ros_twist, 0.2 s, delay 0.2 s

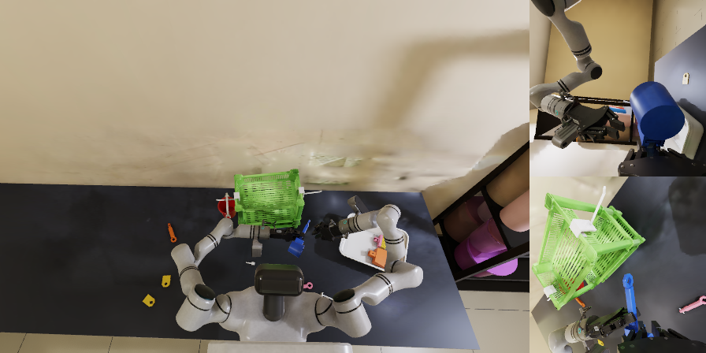R 301 -177 336, 8 62 -78, -52 -64 -56, 16. L 311 -118 291, -4 -100 -4, -9 5 -99, 15. Camera -126 14 1422, 54 2 -84, 3 -100 -1

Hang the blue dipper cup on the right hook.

right_twist: {linear: {x: 0.000, y: 0.000, z: 0.000}, angular: {x: 0.00, y: 0.00, z: 0.00}}
right_gripper: {position: 0.015}
left_twist: {linear: {x: -0.009, y: -0.003, z: -0.003}, angular: {x: 0.30, y: -1.13, z: -0.57}}
left_gripper: {position: 0.000}
